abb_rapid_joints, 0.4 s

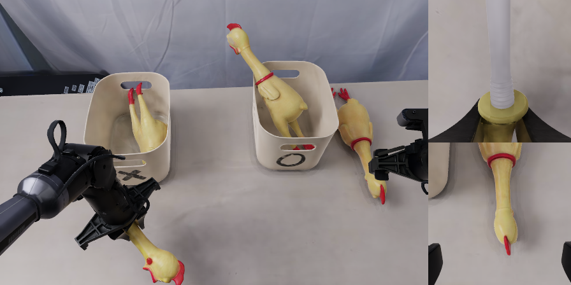R joints -12 87 -55 8 38 -15, 347 -352 158, 49 -3 -87, -5 -100 0, 99. L joints -21 98 -61 -9 59 -55, 277 169 95, 0 -13 -99, 64 -76 10, 25. Camera -14 28 727, 61 -3 -79, -5 -100 0
T_ROB_R: MoveAbsJ [-12.1,86.9,-54.6,7.5,37.9,-14.9], vmax, fine, tool0;
T_ROB_R: g_MoveTo 99.2;
T_ROB_L: MoveAbsJ [-21.2,98.4,-60.7,-8.6,59.1,-55.3], vmax, fine, tool0;
T_ROB_L: g_MoveTo 24.9;

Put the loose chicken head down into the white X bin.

T_ROB_R: g_MoveTo 99.6;
T_ROB_L: MoveAbsJ [-17.1,98.5,-78.4,-1.5,65.7,-50.1], vmax, fine, tool0;
T_ROB_L: g_MoveTo 0.0;
